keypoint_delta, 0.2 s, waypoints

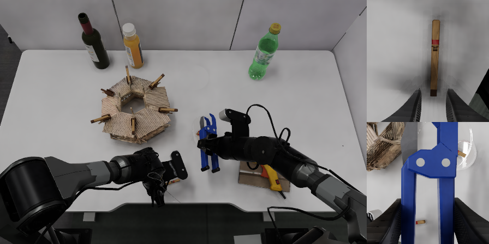R 75 723 262, -51 79 35, 84 54 2, 47. L -78 833 174, -1 100 -1, 32 0 -95, 24. Camera 859, 0 91 42, 100 0 0

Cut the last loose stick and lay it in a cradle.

R500500500504503500496498500 L501508500502500506505499497
